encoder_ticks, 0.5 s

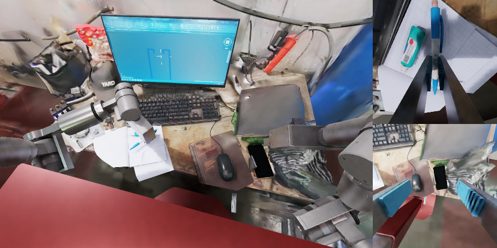R joints 140 -105 53 111 16 -140 -139, 332 -201 259, 34 8 -94, 21 -98 0, 74. L joints -110 -78 143 -98 -24 100 -21, 342 268 42, 0 1 -100, -55 -84 0, 9. Torso joints 194. Base. Head 15 60. Camera 55 20 724, 50 11 -86, 24 -97 1
3642,848,2649,3312,2231,454,468,74,791,1165,3676,933,1776,3190,1804,9,194,0,0,2048,2218,2731

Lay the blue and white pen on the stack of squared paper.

3642,848,2649,3312,2231,454,468,74,805,1161,3680,974,1792,3147,1817,0,194,0,0,2048,2217,2730
